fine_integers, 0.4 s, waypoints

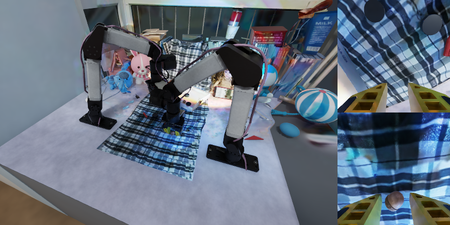R 39 -71 17, -1 -1 -100, -1 -100 1, 33. L 214 79 92, 1 1 -100, -81 59 0, 24. Camera -417 -215 532, 73 26 -63, 33 -94 -1
3866,-7117,1683,31335,-134,-79,3296,21431,7912,9158,-14246,27921,33,2411

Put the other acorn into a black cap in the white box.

3867,-7110,1683,31338,-134,-78,1094,21402,7921,9129,-14246,27921,33,2360
